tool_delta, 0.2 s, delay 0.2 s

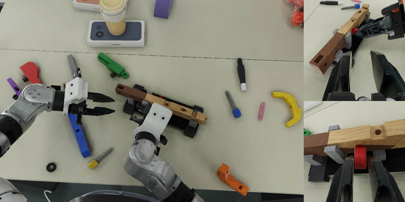R 7 636 254, 19 50 84, 90 24 -35, 14. L -102 583 252, 94 33 5, 5 0 -100, 22. Camera 683, 0 91 41, 100 0 0

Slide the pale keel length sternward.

R503500494500500500509 L500500501499498501501
